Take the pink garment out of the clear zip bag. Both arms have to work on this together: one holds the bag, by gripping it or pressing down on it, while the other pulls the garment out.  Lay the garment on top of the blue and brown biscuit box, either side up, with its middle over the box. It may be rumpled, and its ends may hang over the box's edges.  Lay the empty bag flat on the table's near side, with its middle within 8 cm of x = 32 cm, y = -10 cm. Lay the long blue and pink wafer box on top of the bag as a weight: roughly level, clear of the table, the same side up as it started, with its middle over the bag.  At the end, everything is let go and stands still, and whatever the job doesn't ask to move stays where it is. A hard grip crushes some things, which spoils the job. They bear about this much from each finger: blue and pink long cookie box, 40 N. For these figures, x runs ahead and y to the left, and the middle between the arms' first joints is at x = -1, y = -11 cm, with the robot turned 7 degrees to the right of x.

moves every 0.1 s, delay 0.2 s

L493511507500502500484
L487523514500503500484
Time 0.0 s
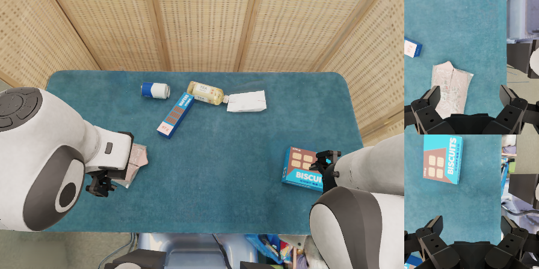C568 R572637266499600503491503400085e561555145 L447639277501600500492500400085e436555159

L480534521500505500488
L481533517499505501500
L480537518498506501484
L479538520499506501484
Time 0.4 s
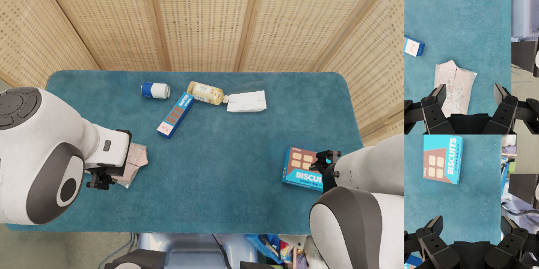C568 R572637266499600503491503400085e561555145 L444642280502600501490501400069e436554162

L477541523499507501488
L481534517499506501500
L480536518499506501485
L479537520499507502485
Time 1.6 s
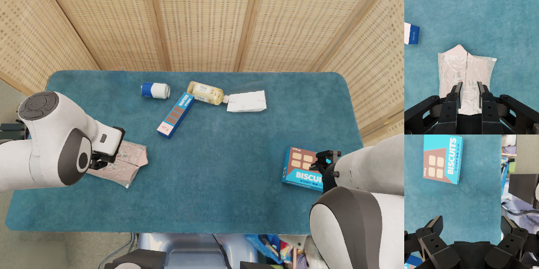C568 R572637266499600503491503400085e561555145 L429669296501600501477501403022e436547193

L479535525499506501488
L481532522499505501500
L485532518499504500494
L490529514499503500494
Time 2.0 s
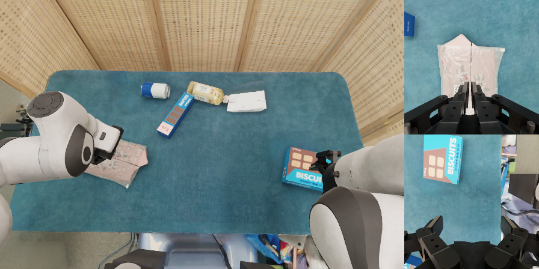C568 R572637266499600503491503400085e561555145 L424677301500600501472501404006e436547205

L493526510499503499500
L495523508
L495520507
L495517507
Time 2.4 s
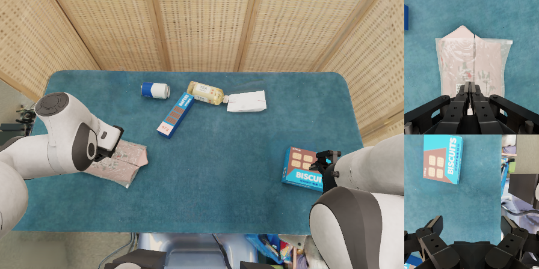C568 R572637266499600503491503400085e561555145 L421684304499600500470500405001e436549214

L495516506
L495515506
L495515505
L496513505
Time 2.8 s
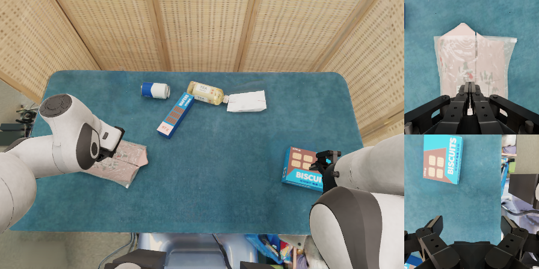C568 R572637266499600503491503400085e561555145 L421688305499600500470499405001e436550218

L497510504
L497508504
L497506503
L498505503
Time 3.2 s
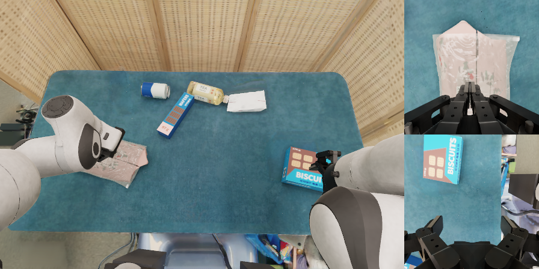C568 R572637266499600503491503400085e561555145 L420690306499600499470499405001e436550220

L498505503
L498505502
L498504502
L499503501
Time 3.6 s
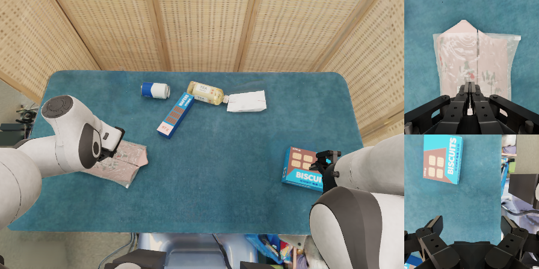C568 R572637266499600503491503400085e561555145 L420691306500600500469500405001e436551221

hold
hold
hold
hold
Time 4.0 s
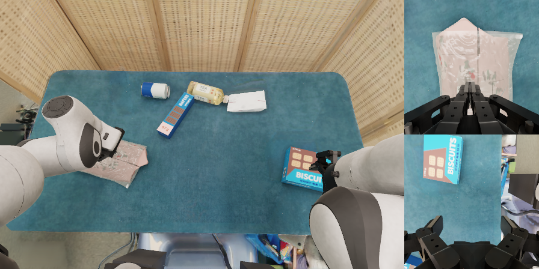C568 R572637266499600503491503400085e561555145 L419692307500600499469499405001e436551222

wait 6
L509502495
L517505491
L525508488
L529510485
L525508486
L521508487
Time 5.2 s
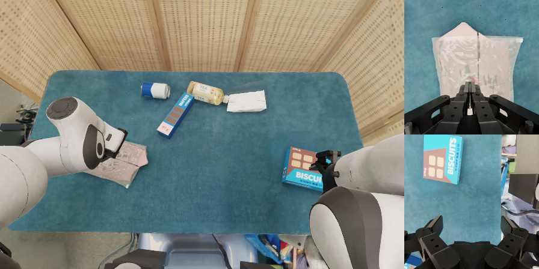C568 R572637266499600503491503400085e561555145 L422693306500600499467499406001e437551223

L517507488
L515506489501497500499
L511508491
L509509493
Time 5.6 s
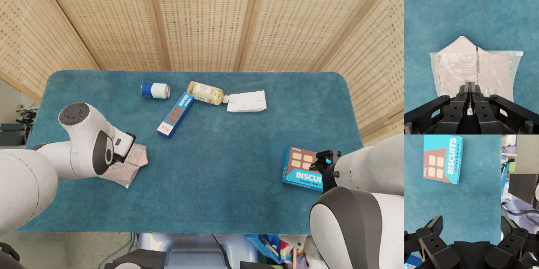C568 R572637266499600503491503400085e561555145 L428696303500600499467499406001e438551223

L506509494
L505511496
L504512496
L504512497
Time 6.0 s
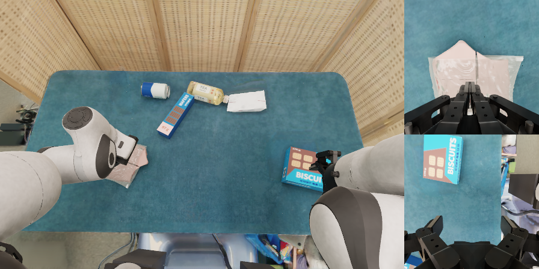C568 R572637266499600503491503400085e561555145 L429697302500600500468500405001e439551223

L504510497
L504510496
L504510496
L504509496
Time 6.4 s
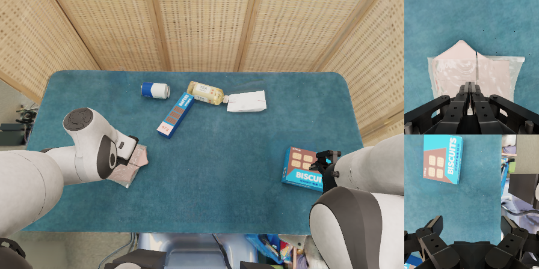C568 R572637266499600503491503400085e561555145 L429698302500600500468500405001e439552224

L504509496
L504509496
L504509496
L504508496
L504507496
L504507496
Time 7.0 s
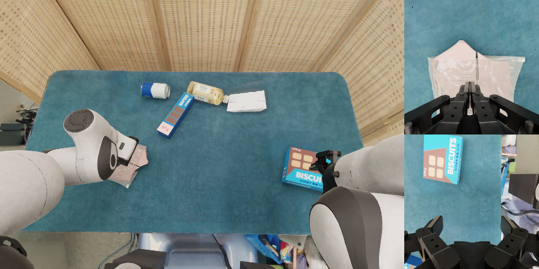C568 R572637266499600503491503400085e561555145 L429699302500600501468501405001e439552224

L504506496
L504506496
L504506496
L504506496
L504506496
L504505496
L504504496
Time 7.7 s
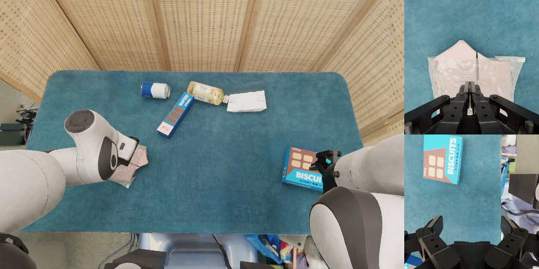C568 R572637266499600503491503400085e561555145 L429699302500600501469501405001e439552225

L504504496
L504504496
L504504496
L504504496
L504504496
L504504496
L504504496
L504504496
L510504491498497500499
L516504486498495500499
L527504476498492500499
L537504467498490500499
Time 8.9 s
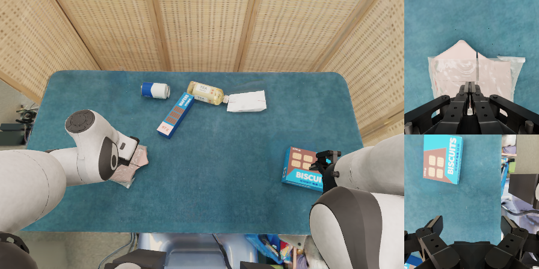C568 R572637266499600503491503400085e561555145 L430700302500600501471501404001e439552224

L542504459498490500499
L544504454497490501499
L543505451497489501499
L541505451497489501499
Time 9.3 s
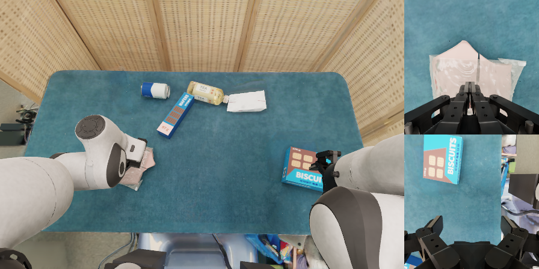C568 R572637266499600503491503400085e561555145 L439699299501600502481503402001e440551222

L540505452497489501499
L540505452496489501499
L539505454496490501499
R499506501498504503500 L540505457496490501499
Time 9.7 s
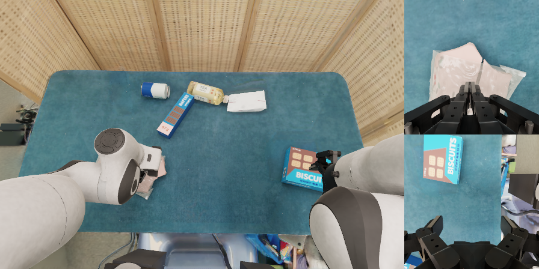C568 R572637266499600503491503400085e561555145 L451699290501600503493503400001e442549216

R497511501496509506500 L541505459497490501499
R496516502494512508500 L541505461497490501499
R496520502493514510492 L543505465497489501499
R497522503492515511492 L544505468497489501499
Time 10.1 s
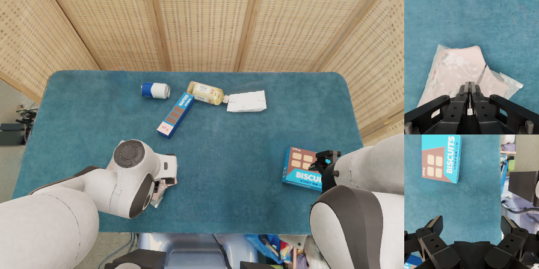C568 R571638266497600503488502401085e561555146 L464699282501600502504502400001e444548212

R497522504492516511495 L543505471497489501499
R497521506492516511500 L545505476497488501499
R496520507492516511500 L546505481497488501499
R496519508492516510500 L546505486497488501499
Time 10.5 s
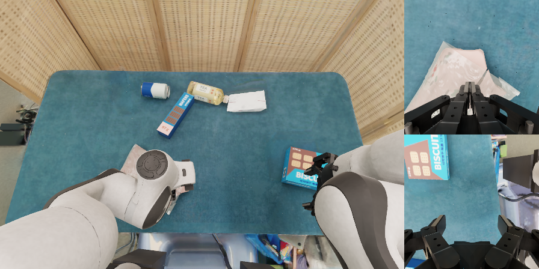C568 R570644265487599497475494403077e562552152 L477699276501600502516502401001e447548210

R497519508492516510492 L548505495497488501499
R497520508492516510492 L549505503497488502499
R497520508492516510495 L548505508497489502499
R497520508492516510500 L547505515497489502499
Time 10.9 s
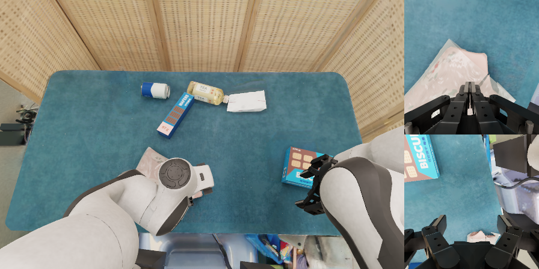C568 R568649266477597492463484409072e563550158 L490699272502600502528502404001e450549211

R497521509493516511500 L547505520497489503499
R497520509493516510500 L544505524497489503499
R497523509492518511492 L540505526497490503499
R497525509490520513492 L535505528497491503499
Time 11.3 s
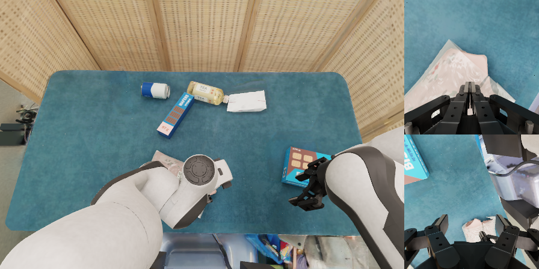C568 R567654266466593490452473416070e564548165 L504699274502600502539501408001e455551216

R496528509489522514490 L525505524498494503499
R497530509489522514500 L517504520498497503499
R497531510489522514493 L509493515499499503499
R497531510488522514500 L503482512499500503499
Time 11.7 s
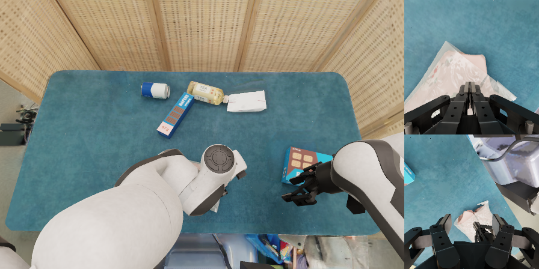C568 R564660267452587490443460429059e566547173 L514699279502600501547500412001e459553221

R497531509488522514493 L492477505498499504499
R497531509488523514500 L481473500497498504499
R498529509489521513493 L468475493495496505499
R499527508490519511500 L456478489494495505499
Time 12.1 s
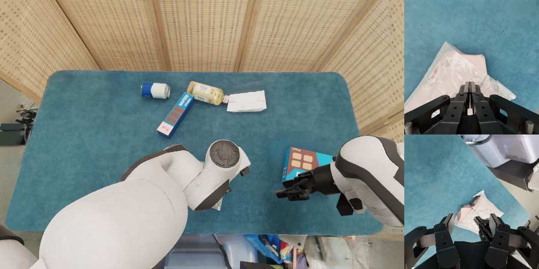C568 R562668269437578493437444447052e569547184 L516699280501600499548499412001e459554222

R499524508491516510500 L448482486494495505499
R498523507492515509500 L443485483494495505499
R497522507492515510500 L441486481494495504499
R497522507492515510500 L443486480494495504499
